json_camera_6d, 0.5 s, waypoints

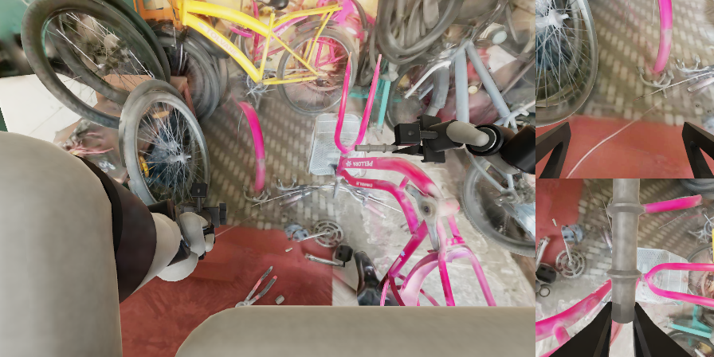R 316 -74 645, -44 12 89, -2 -99 12, 15. L -195 88 868, 1 -31 95, 100 1 0, 90. Base. Camera 1074, -1 -69 -72
{"right": {"position": [0.316, -0.074, 0.645], "rotation": [-0.896, -0.032, -0.443, -0.024, -0.993, 0.119], "gripper": 0.015}, "left": {"position": [-0.195, 0.088, 0.868], "rotation": [0.008, -0.950, -0.313, 1.000, 0.010, -0.004], "gripper": 0.090}, "base": [0.000, 0.000, 0.000]}

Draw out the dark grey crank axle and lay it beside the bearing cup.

{"right": {"position": [0.269, -0.078, 0.658], "rotation": [-0.918, -0.145, -0.369, 0.092, -0.983, 0.158], "gripper": 0.000}, "left": {"position": [-0.194, 0.087, 0.869], "rotation": [0.008, -0.950, -0.313, 1.000, 0.010, -0.004], "gripper": 0.089}, "base": [0.000, 0.000, 0.000]}
